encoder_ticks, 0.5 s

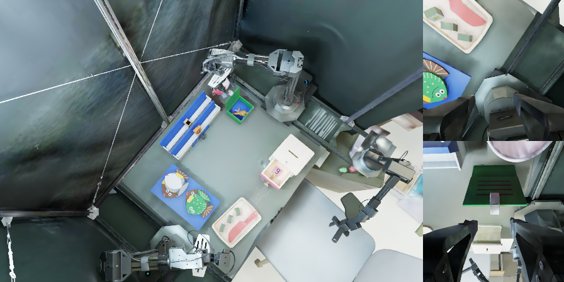R joints -65 7 3 14 104 28, 241 -289 202, -48 1 -88, -3 -100 0, 41. L joints -47 -39 34 0 95 12, -103 365 234, 0 0 -100, -50 86 1, 52. Camera -40 195 1511, 14 -17 -97, -78 -62 -1
1310,2126,2085,2205,3236,2371,41,1515,1601,2430,2043,3132,2186,52

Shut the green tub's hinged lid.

1311,2136,2123,2200,3195,2360,42,1515,1601,2430,2043,3132,2186,52
